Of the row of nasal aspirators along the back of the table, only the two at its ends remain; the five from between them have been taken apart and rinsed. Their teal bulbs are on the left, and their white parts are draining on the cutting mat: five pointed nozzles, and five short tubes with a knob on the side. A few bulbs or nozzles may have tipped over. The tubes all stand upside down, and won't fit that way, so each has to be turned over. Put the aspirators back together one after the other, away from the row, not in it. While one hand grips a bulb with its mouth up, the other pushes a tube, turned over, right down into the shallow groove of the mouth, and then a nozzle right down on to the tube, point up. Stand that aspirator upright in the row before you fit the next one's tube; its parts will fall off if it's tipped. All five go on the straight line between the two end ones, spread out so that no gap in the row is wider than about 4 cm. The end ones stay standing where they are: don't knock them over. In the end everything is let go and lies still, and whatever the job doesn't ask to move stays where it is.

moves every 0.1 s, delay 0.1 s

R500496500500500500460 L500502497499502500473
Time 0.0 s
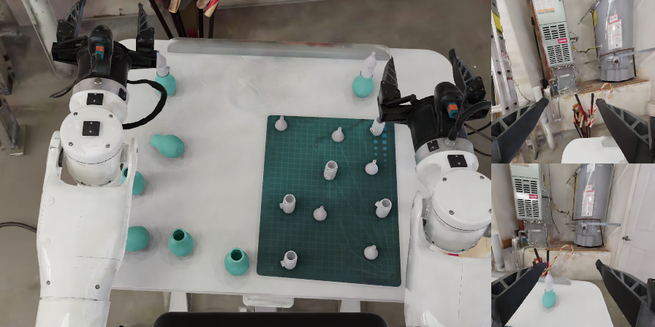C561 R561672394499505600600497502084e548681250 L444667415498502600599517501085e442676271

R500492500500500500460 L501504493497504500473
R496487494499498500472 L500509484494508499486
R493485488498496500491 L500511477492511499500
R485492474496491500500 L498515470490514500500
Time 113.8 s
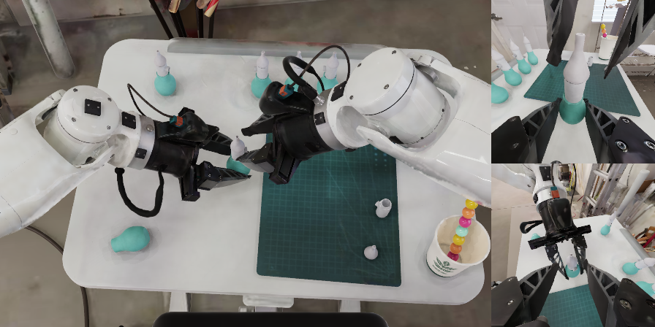C561 R495680358433571522530499595041e601633291 L495699360582556507508499400037e400643291

R531503492501518503500 L498502517501488500490
R533512487500526503500 L496504529500478500490
R532515487500532504500 L495504540500470500490
R531519483500533504500 L495505544501467499490
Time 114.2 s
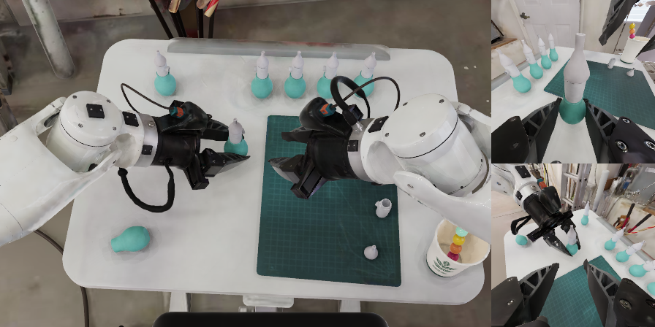C561 R509683357444567549565498576041e609635278 L493700373575557533540501408037e402646289

R533519484501535504500 L496505547501465498490
R533521483501537504500 L496507547500464498490
R534522482502538504500 L497506547500463498490
R531522481502538504500 L497507543500467498490
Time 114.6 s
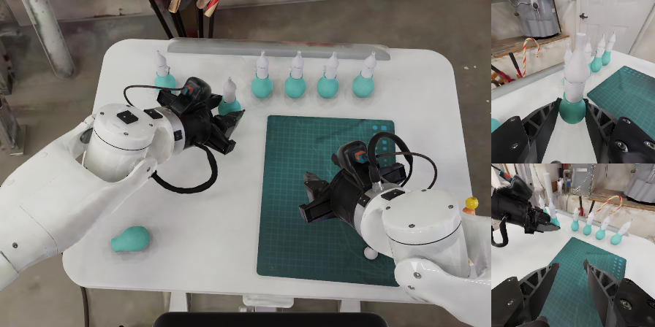C561 R526689354478560577596499528041e609643268 L489703395547555569582502443037e412656288

R531523482502538503500 L498507539500471498490e554527509
R527521484502535503500 L499509528499479499490e544518507
R526521486501533502500 L502511517499487498490
R522517489501528501500e446560451 L498512509500494500490
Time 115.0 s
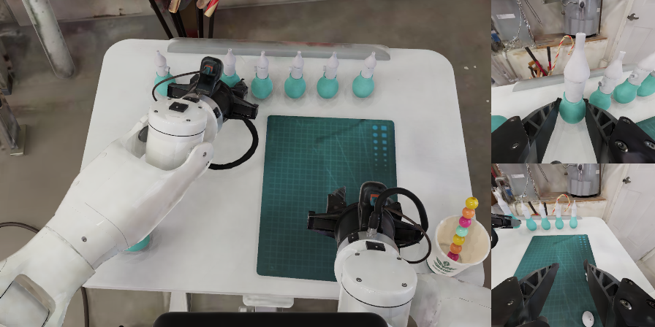C561 R540696348521555581597502474041e597659261 L489706407524554580596500472037e427664291

R519515491501524500500 L499510503
R520521486497521502500 L500508500
R513516489498514502500 L501506499
R506506496500507501500 L501504499
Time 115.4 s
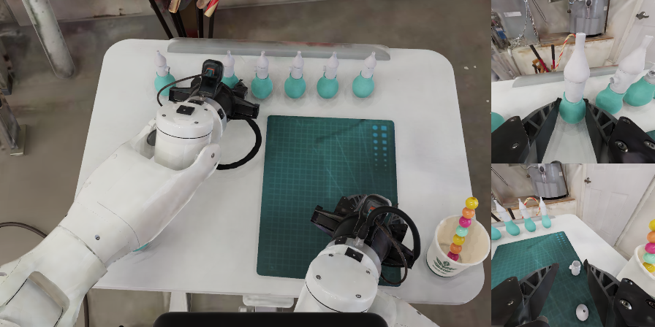C561 R546700346541554574587503450041e579675247 L488709408522554581596501473037e430664291

R502503498e483506483 L501502499
Re487504487
R501503497
hold
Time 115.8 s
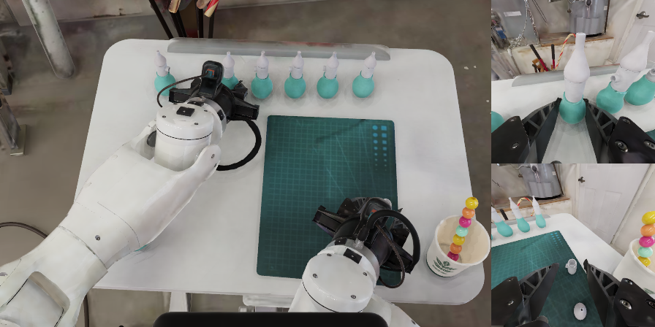C561 R547701345543554573585502448041e574677243 L488709408522554581596501473037e430664291

hold
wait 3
L501500500500500500514
L501500500500500500510
Re486503488 L499499498500500500508
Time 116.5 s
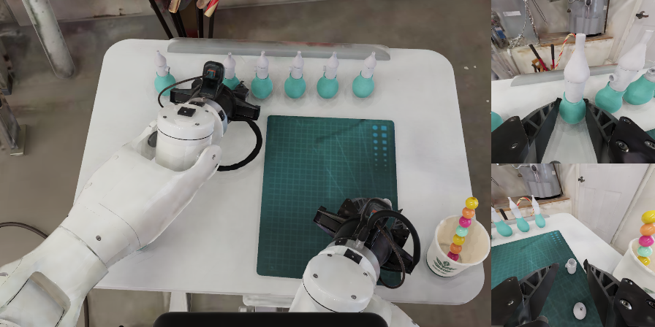C561 R547701345542554573585503448041e573677242 L489710408522554581596501473047e430665291

Re482504483 L498499497
R500503498 L495496490
L493492483
Re486502487 L490489475498498496500
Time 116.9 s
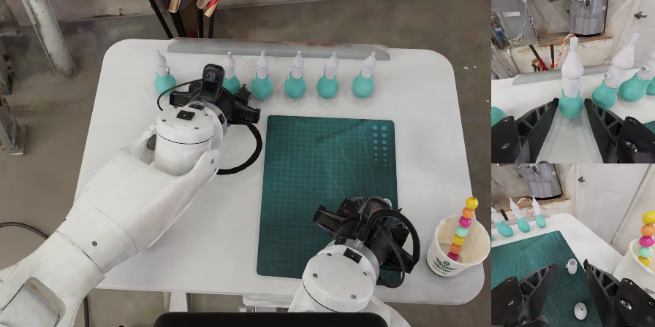C561 R547701345542554573585503448041e568678238 L488708404523554581596501473047e427666287

Re481502484 L488489469496497492500
R501504497 L483490466492493484500
R501502498 L481493465487490477500
Re486500489 L477494464483487471500
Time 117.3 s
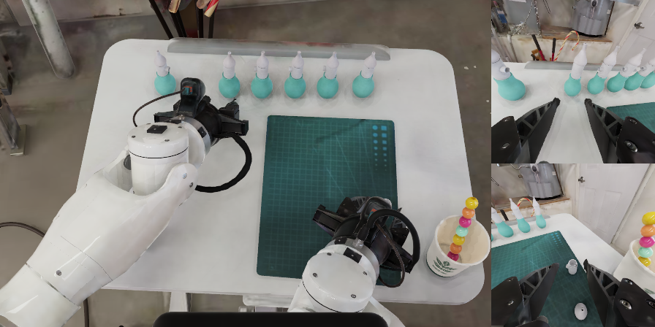C561 R547700345542554573585503448041e563679234 L483704390529559575595476482047e421669276

Re482500486 L475495464480486468500
R500504497 L473495464478484469500
R501502499 L474495465477483470500e517513466
L476494464476482471500e519512472
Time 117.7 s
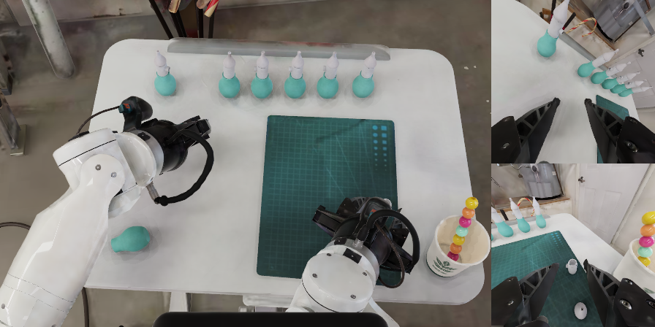C561 R547700345542554573585503448041e559679231 L474701375544566561574435517047e422673263

Re486499491 L475495465474481473500
Re483499489 L475494465473482475500
R500504497 L475494466472482476500
R500502499 L475495466471481478500
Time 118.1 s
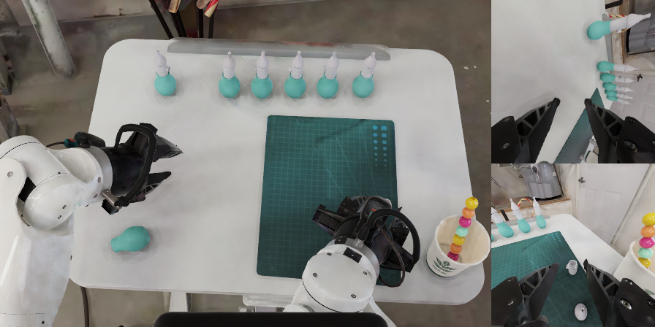C561 R547700345542554573585503448041e556679229 L465699359556570545537431562047e424675255

L476495465470481480500e477491489
Re492499495 L476495465469482482500e470488489
Re491499494 L473497463467483485500
R501503498 L477497467469483487500
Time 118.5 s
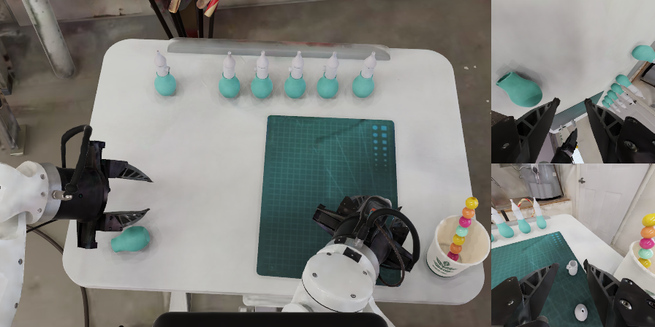C561 R547700346542554573585503448041e554678228 L457697344566570527499464593047e416671251

R501502499 L478498469471485489500e459475486
L483500476479490493500e469479489
L486502484486494497500
Re495499497 L494500493493497499500
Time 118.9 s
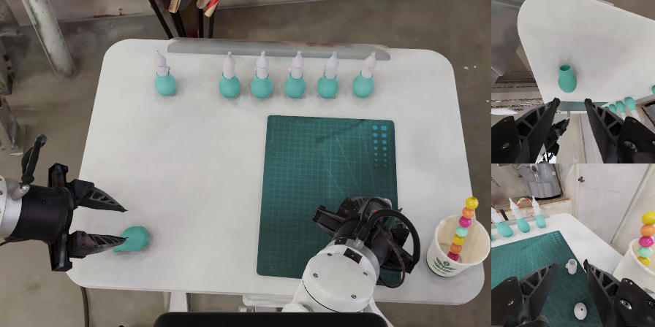C561 R547701345542554573585503448041e553678227 L451696335571569516481497598047e405665248

Re495499497 L497501498
hold
hold
hold
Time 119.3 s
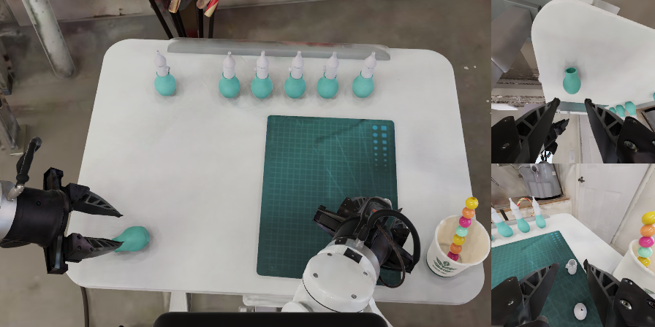C561 R547701345542554573585503448041e552678227 L450696334570570515480498598047e404664247

hold
R501503501 L501503500500499500511
R502507502 L502507500500499500511
R503513505 L506514500500498499506
R505518507 L508521501500497499500
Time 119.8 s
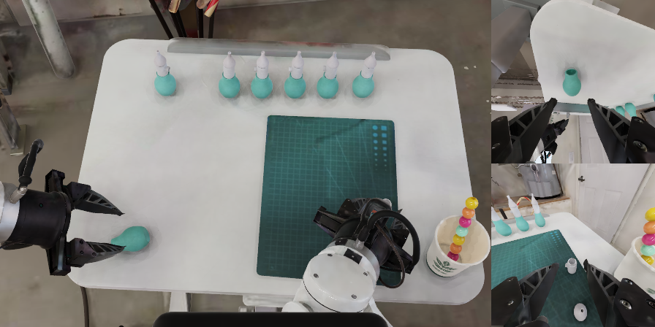C561 R547704346542554573585503448041e552678227 L451699335570570517479498598057e405665247

R505518508 L509524500
R505517507 L509523500499498500500
R504513506 L507518501
R503509505 L506513500
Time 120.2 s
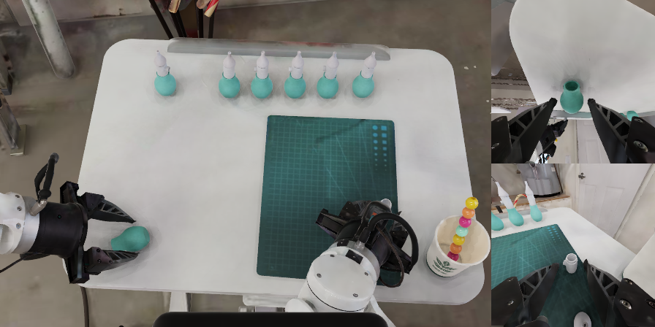C561 R549711348542554572585502448041e554679228 L454708335569570518476498597057e408667245

R502504503 L503508501
R501501502 L502504501
L501501502
hold
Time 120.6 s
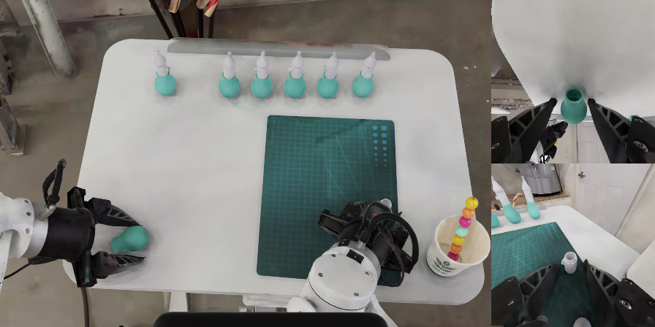C561 R549712349543554572585502448041e554679229 L455710335569570518476499597057e409667245

hold
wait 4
R500500500500499500460 L500500500500500500460
R500500500500499500460 L500500500500500500460
R500499500500500500473 L500500500500500500460
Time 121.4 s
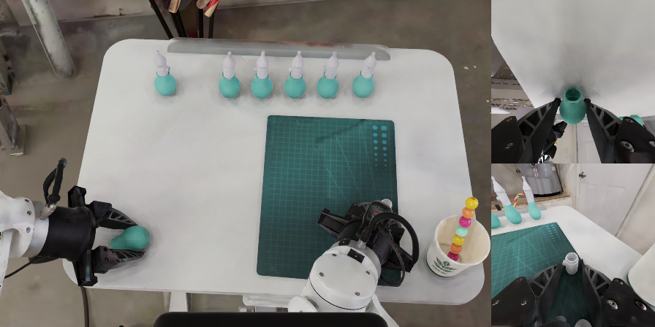C561 R550712350542554573586503449022e554679229 L455710335569570518476498597037e409667245

R500500499499500500479 L500500500500500500463
R500500499499500500479 L500500500500500500463
R500499499500501500479 L500500500500500500463
hold
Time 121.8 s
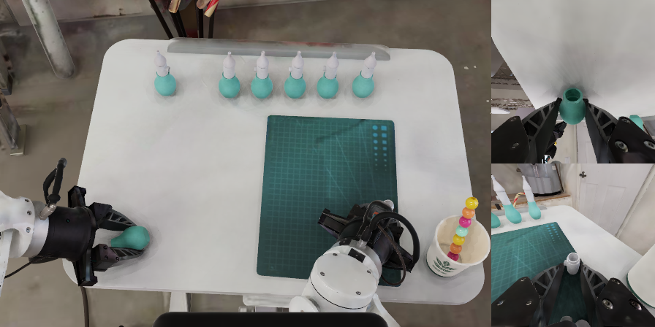C561 R550712349542555572586502448022e554679229 L455710335569570518476498597037e409667245

hold
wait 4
R499496500 L500497500
R499493500500499500490 L500493500
R496484501500493497490 L501484501504501500490
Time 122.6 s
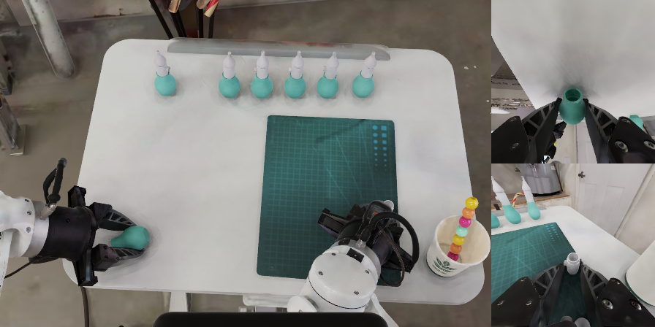C561 R549710349542554572586502448022e556679229 L455709335569570518476499597037e409667245

R493478501499488493490 L502477502507502501490
R486473500499479487490 L504475503513503504490
R480471500499472483490 L507475504519504506490
R478471499501469480490 L510477504524508509490
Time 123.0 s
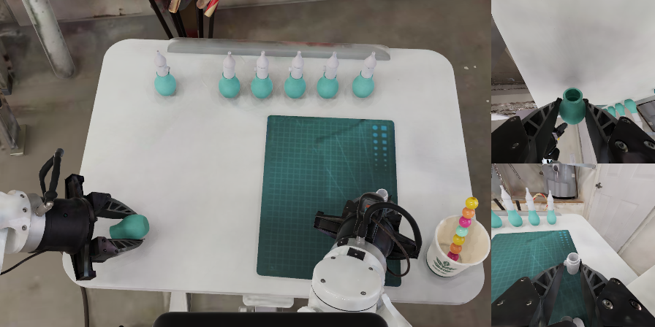C561 R544701350529550581596485475022e567676230 L457699337567568529480479596037e409667242

R476470501503467478490 L511478505526510511490
R476471501505467475490 L512478505526513513490
R477470501507468474490 L512479504526515514490
R476471500510469474490 L512479504526517515490
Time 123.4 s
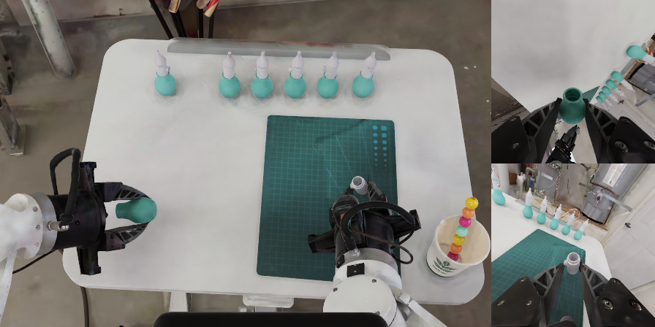C561 R534689350503540592586453518022e591666238 L461690340562565544504441581037e408665237

R476470500512470474490 L512480504525519516490
R476472500514471473490 L512479505525522518490
R477470501517473473490 L513479505526523518490
R477472500519475474490 L513478506526526518490
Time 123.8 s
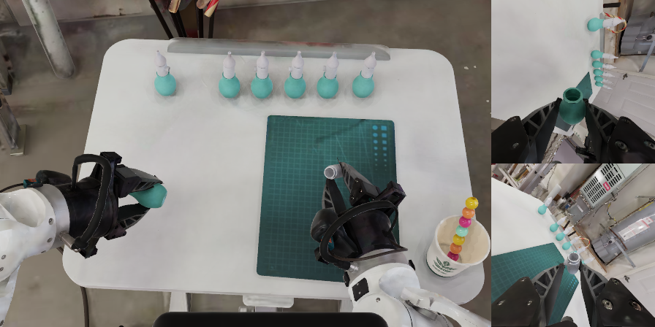C561 R523677350476525594549420534021e608651250 L466682343561561550542421545037e404662239

R477471500520476475490 L512479505526528518490
R478473501522478475490 L511478507527529518490
R480472502525480476490 L511479507526530517490
R480474501527482477490 L509480507524529515490e486489526
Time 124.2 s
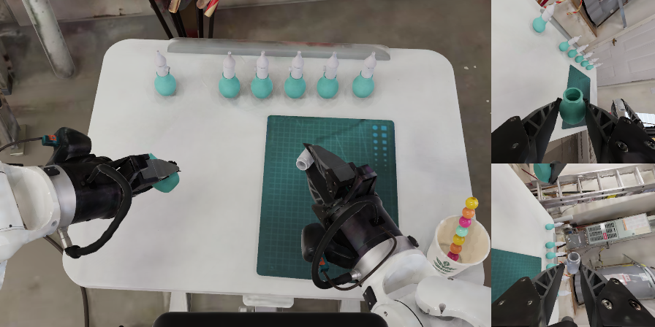C561 R512665350451508587506401513021e613640257 L471673344567558545570429488037e398658246

R480474502529483478490 L508481508522527513490e468468527
R480475502530485479490 L507486506521527512490
R480474503532487480490 L505488504520527511490
R478473502533488483490 L506486504521529509490e473454529
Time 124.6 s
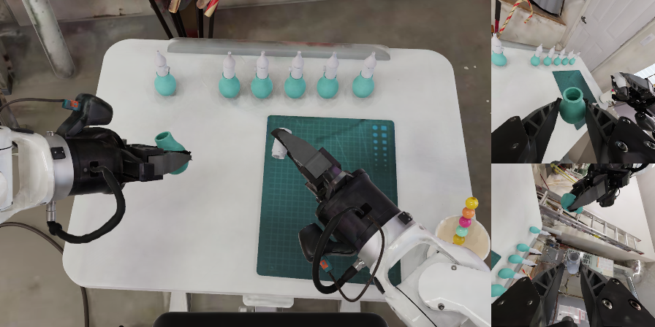C561 R503654350431491572476409466021e614638262 L475666346575556536564451441037e390648257

R479472502535489485490 L506484506524532509490e475449533
R479472502536491487490 L504487505526535510490
R479472503537492488490 L506484507526535507490
R478471503538493491490e483517521 L509483507520528504490
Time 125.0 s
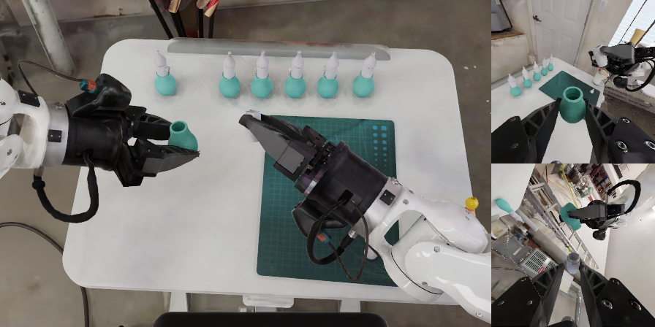C561 R493642349417475551468446422021e610641269 L479661347583554515526486405037e386637270

R478470504539495493490e480518523 L512482508515521503490
R481476504533497496490 L515485506509511501490
R483481504528497497490 L515487505504504500490
R486491504518498499490 L511492501
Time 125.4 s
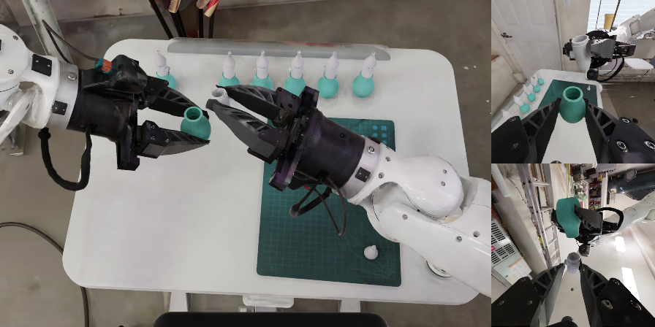C561 R484633349411463529471494404021e603647278 L484655349584554506508500400037e389636279

R490497504509500500490 L508494500
R494503502504500500490 L505497500
R497503502 L502499500
R498503501
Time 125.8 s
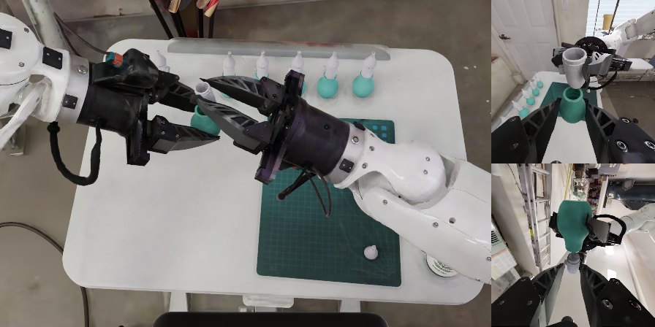C561 R481633351411461525472502404021e600649281 L486654349584554506507500400037e390637281

hold
hold
R500500500
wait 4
R499502501
R498503501
